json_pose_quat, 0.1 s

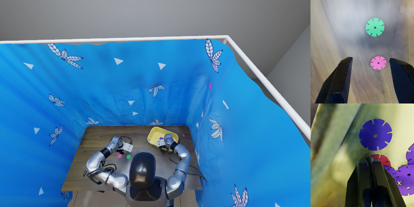R 324 -125 18, 0 -1 -100, 99 12 0, 0. L 251 211 96, -4 -10 -99, -97 23 1, 40. Camera -82 -58 1075, 64 4 -77, 4 -100 -2
{"right": {"position": [0.324, -0.125, 0.018], "rotation": [0.002, 0.662, 0.750, -0.004], "gripper": 0.000}, "left": {"position": [0.251, 0.211, 0.096], "rotation": [0.046, 0.619, -0.784, 0.030], "gripper": 0.040}}

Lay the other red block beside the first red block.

{"right": {"position": [0.328, -0.093, 0.012], "rotation": [-0.010, 0.659, 0.752, -0.011]}}
